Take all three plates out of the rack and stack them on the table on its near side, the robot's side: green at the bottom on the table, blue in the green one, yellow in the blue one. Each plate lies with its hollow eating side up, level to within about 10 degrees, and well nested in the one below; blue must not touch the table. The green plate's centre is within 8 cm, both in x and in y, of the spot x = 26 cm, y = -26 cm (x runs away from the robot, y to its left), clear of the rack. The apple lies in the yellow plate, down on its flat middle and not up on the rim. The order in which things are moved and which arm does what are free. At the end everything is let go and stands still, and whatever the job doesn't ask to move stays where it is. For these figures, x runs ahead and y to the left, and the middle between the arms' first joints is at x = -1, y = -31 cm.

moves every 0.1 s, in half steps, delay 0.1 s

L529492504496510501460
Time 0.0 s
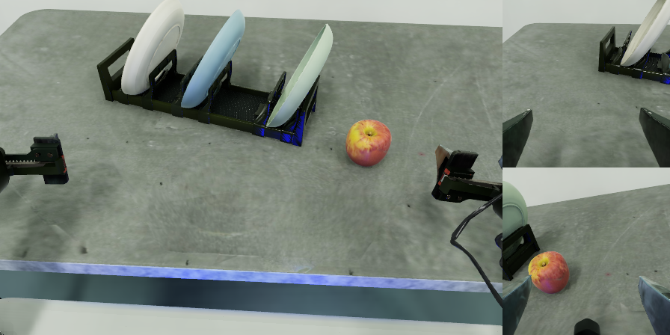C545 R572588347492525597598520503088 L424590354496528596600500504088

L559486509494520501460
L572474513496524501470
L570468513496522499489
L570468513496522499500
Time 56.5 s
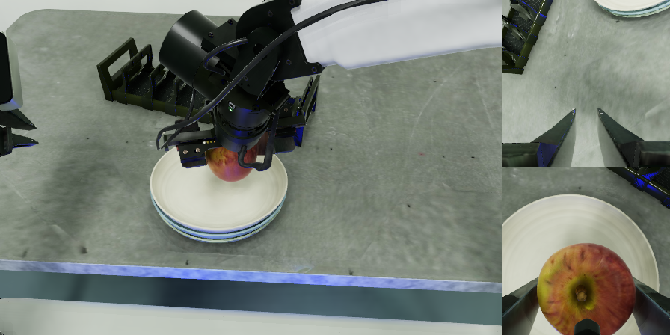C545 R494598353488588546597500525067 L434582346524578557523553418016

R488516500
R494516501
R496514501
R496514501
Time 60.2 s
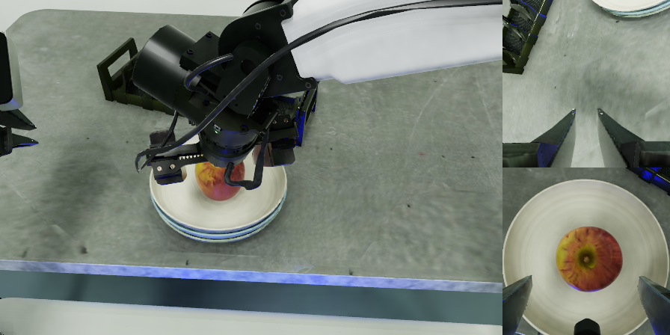C545 R491590343488586549597500524087 L434582346524578557523553418016

R509478486
R506500501
hold
R500496502
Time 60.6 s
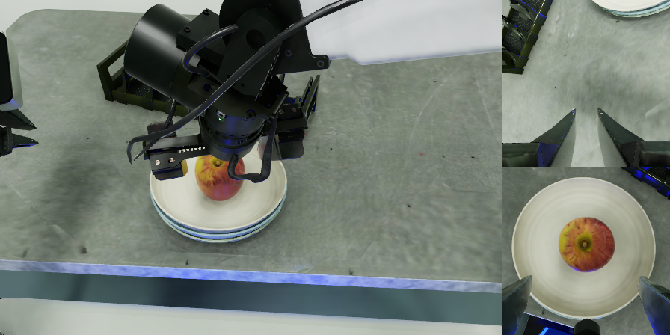C545 R493587341489587549597499524087 L434582346524578557523553418016

hold
hold
hold
hold
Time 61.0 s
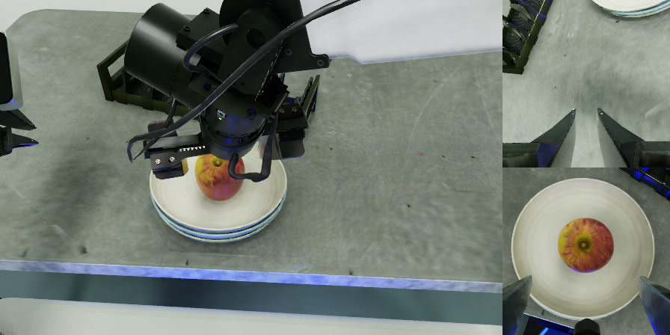C545 R493587341489587549597499523087 L434582346524578557523553418016

hold
hold
hold
hold
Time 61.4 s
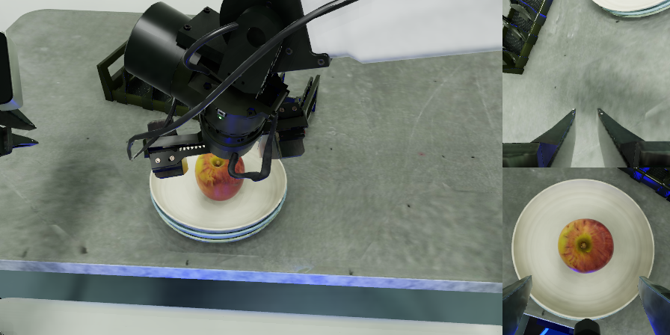C545 R493587341489586549597499523087 L434582346524578557523553418016

hold
hold
hold
hold
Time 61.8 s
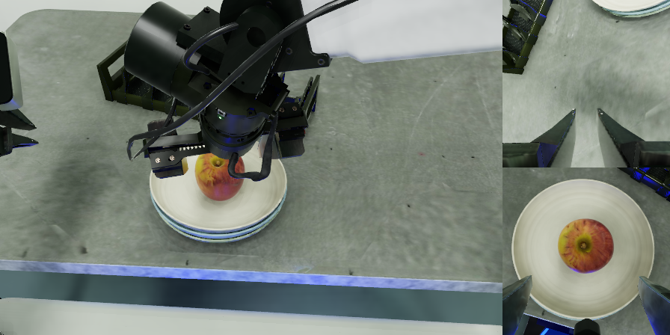C545 R493587341489586549597499523087 L434582346524578557523553418016

done
